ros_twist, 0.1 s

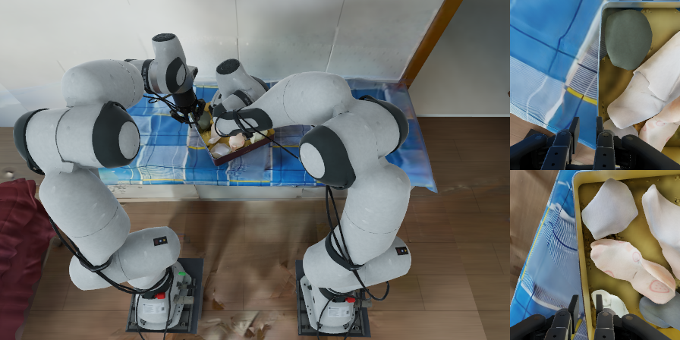R 507 10 280, 3 -11 -99, 91 41 -2, 22. L 546 213 301, -14 -7 -99, 47 -88 0, 22. Camera -163 -43 1238, 48 1 -88, 2 -100 -1

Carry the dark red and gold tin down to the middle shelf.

right_twist: {linear: {x: -0.013, y: -0.002, z: -0.002}, angular: {x: -0.02, y: 0.01, z: 0.11}}
right_gripper: {position: 0.022}
left_twist: {linear: {x: 0.002, y: -0.029, z: -0.002}, angular: {x: 0.00, y: 0.00, z: 0.00}}
left_gripper: {position: 0.022}
